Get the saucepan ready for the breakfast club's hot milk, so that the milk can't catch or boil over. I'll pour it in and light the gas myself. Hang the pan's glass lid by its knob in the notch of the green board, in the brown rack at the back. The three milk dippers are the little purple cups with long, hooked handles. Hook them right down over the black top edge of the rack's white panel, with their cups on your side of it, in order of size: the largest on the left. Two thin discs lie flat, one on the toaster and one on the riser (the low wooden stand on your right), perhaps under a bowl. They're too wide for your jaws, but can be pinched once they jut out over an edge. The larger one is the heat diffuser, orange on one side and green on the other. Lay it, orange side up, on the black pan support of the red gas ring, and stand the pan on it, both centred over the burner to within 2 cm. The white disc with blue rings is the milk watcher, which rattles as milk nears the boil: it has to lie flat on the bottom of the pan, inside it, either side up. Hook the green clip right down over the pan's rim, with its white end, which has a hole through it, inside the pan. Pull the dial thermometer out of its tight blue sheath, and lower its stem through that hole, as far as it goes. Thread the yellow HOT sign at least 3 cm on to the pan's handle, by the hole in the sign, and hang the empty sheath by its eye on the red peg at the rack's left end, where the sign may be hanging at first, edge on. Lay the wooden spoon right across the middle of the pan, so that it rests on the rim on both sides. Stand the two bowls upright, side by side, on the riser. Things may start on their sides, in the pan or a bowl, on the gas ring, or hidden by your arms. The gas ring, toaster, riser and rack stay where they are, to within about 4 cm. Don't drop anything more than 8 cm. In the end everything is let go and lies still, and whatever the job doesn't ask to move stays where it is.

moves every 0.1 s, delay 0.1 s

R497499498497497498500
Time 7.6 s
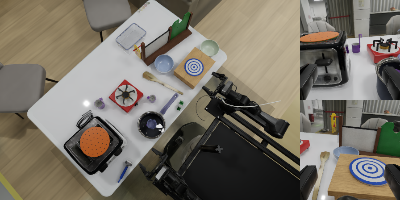C576 R586745341421509561561493579086 L495745233425504566566512575087

R494498496495495495500
R490495493492493493500
R488490492492492492500
R483488490491490490500
R480488487490488488500
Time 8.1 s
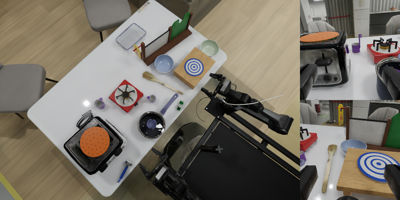C576 R583745338418521553554497584086 L495745233425504566565512575087

R477489485489487487500
R476489483489486486500
R474490482489486485500
R473490480489486485500
R472490478490485484500
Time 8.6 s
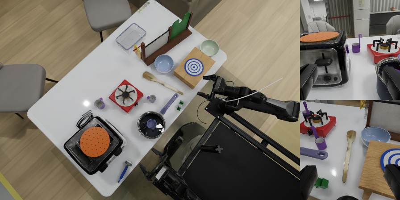C576 R573743331417545533537502593086 L495745233425504566565512575087

R471490476491484484500
R470490473492484484500
R469490471492484484500
R469490470493484484500
R469489470495485484500
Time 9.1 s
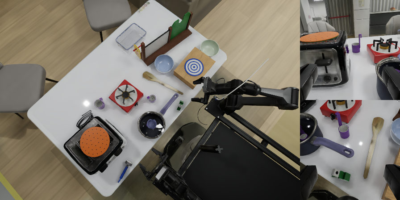C576 R559740320427568506515507599086 L495745233425504566566512575087

R479491478496489488500
R480491477497490489500
R479490476498489489500
R480490476499489490500
R479489476500489490500
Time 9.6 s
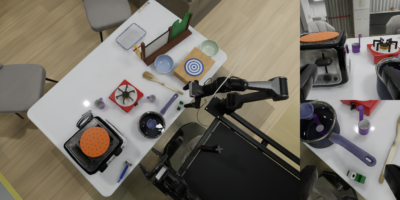C576 R547738310440580491500511599086 L495745233425504566565512575087

R478488474501489490500
R478487473501488490500
R477488473502489491500
R477489473502489492500
R476489474503489493500
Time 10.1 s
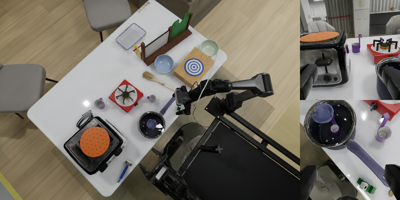C576 R534737301452586485487510599086 L495745233425504566565512575087

R487489482502492495500
R487488482503493496500
R485488480503493497500
R480487478504492497500
R488486482503493498500
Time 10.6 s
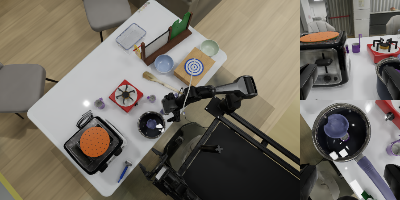C576 R521739291461590483477508597086 L495745233425504566565512575087

R492485486503495499500
R495483488503496500500
R496482490503496500500
R503480494502497501500
R505479497
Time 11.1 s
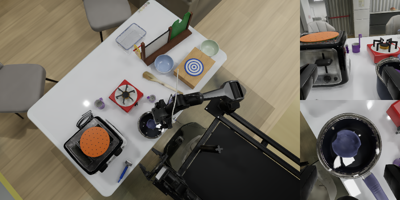C576 R512742284465592484470505595086 L495745233425504566565512575087

R506477498501498502500
R505476498
R506476498501498501500
R507476499
R507475499501498501500
